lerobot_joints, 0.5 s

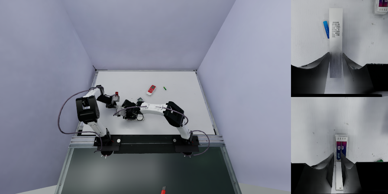R joints 66 121 90 -33 -13 -24, 173 137 39, -2 48 -87, 100 5 0, 13. L joints 10 101 63 -61 43 103, 285 271 58, 2 -68 -73, -100 -3 0, 26. Camera -171 21 957, 52 -1 -85, -1 -100 1
{"right_j1.pos": 66.0, "right_j2.pos": 121.1, "right_j3.pos": 90.3, "right_j4.pos": -33.1, "right_j5.pos": -12.6, "right_j6.pos": -24.0, "right_grip.pos": 14, "left_j1.pos": 10.4, "left_j2.pos": 100.5, "left_j3.pos": 62.8, "left_j4.pos": -61.0, "left_j5.pos": 43.1, "left_j6.pos": 103.4, "left_grip.pos": 28}

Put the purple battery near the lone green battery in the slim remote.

{"right_j1.pos": 64.1, "right_j2.pos": 113.4, "right_j3.pos": 88.3, "right_j4.pos": -34.5, "right_j5.pos": -14.7, "right_j6.pos": -24.4, "right_grip.pos": 13, "left_j1.pos": 10.4, "left_j2.pos": 100.5, "left_j3.pos": 62.8, "left_j4.pos": -61.0, "left_j5.pos": 43.1, "left_j6.pos": 103.4, "left_grip.pos": 0}
